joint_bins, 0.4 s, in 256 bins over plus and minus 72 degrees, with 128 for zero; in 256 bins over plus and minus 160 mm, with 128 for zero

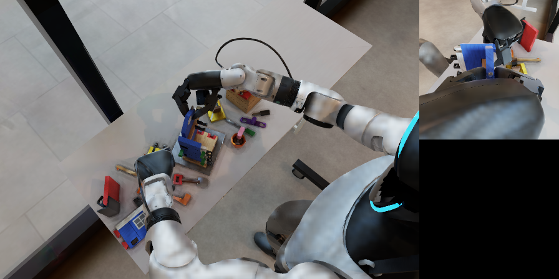R joints -56 -24 33 36 4 16 27, 384 -13 145, -32 81 -50, 93 37 0, 9, tips -19 82 125, -19 96 121, -51 43 53. L joints -70 42 -107 32 -15 -4 18, 344 110 45, -16 -18 -97, 74 -67 0, 45, tips 21 53 128, 18 102 126, 47 33 51. Camera 134 191 719, 28 -30 -91, -73 -68 0

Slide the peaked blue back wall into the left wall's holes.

129 128 127 126 129 129 127 0 128 128 128 128 128 128 128 128 128 128 128 128 128 128 128 128 110 128 128 128 128 128 128 128 128 128
